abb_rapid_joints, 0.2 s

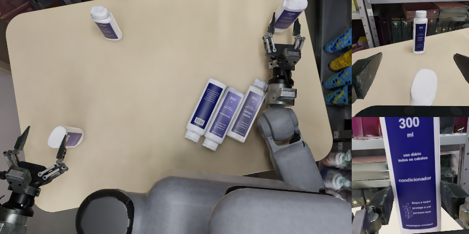R joints -77 73 9 112 5 0 25, 522 -147 130, 100 3 2, 3 -100 7, 58. L joints 160 -87 -89 -128 -65 -24 51, 135 420 234, 96 -12 -26, -12 -99 0, 88. Camera 146 117 1045, 7 0 -100, 11 -99 0
T_ROB_R: MoveAbsJ [-76.6,72.6,9.2,112.2,5.3,-0.1,25.5], vmax, fine, tool0;
T_ROB_R: g_MoveTo 57.8;
T_ROB_L: MoveAbsJ [159.6,-86.8,-88.8,-128.1,-64.5,-23.8,50.6], vmax, fine, tool0;
T_ROB_L: g_MoveTo 88.2;

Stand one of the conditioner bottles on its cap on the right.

T_ROB_R: MoveAbsJ [-76.8,71.6,10.3,110.4,10.4,2.7,25.9], vmax, fine, tool0;
T_ROB_R: g_MoveTo 16.3;
